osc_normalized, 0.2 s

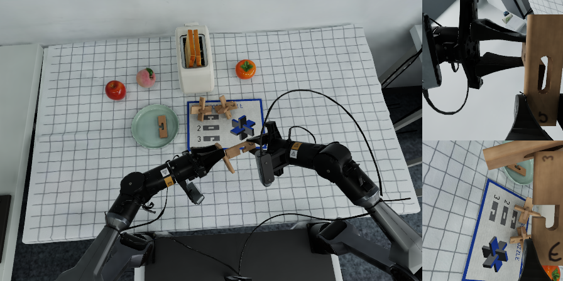R 248 -61 281, 41 60 -69, 77 18 61, 28. L 229 37 304, 41 -91 -10, 55 33 -77, 28. Camera 42 58 974, 31 -1 -95, -6 -100 -1

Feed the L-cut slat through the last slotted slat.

[-0.028, -0.003, 0.006, -0.036, -0.018, -0.007, 1.00, -0.002, -0.002, 0.001, 0.000, 0.000, 0.000, 0.99]
